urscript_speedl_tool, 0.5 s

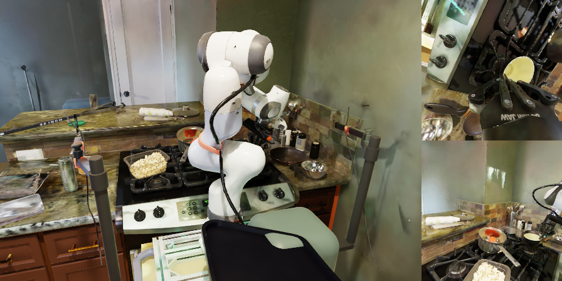R 210 535 1210, -26 94 22, -66 -33 67, 4. Camera 653, 0 37 93, 100 0 0

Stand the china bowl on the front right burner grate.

speedl(in_tool([0.000, 0.001, 0.000, 0.01, 0.01, -0.01]), a=5)
rq_move(255)
